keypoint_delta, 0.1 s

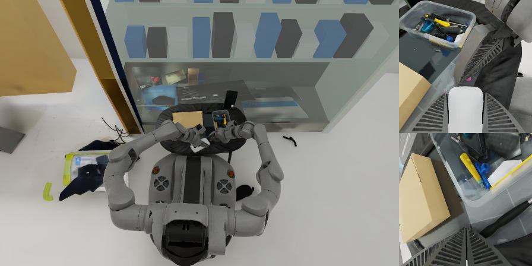R 98 1309 779, -58 76 29, 68 65 -34, 0. L 64 1305 745, 47 83 29, 53 -1 -85, 63. Camera 1326, 2 85 53, 100 -2 0

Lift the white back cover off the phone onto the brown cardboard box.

R495500500500500498500500498 L498499500502495514513494495
